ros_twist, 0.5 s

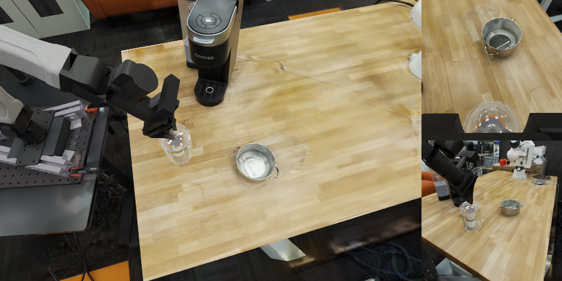R 450 -63 145, 67 -9 -74, -14 -99 0, 24. Camera 542 -358 664, 3 45 -89, 100 -7 -1

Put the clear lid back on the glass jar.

twist: {linear: {x: -0.001, y: 0.003, z: -0.025}, angular: {x: 0.00, y: 0.06, z: 0.00}}
gripper: {position: 0.013}
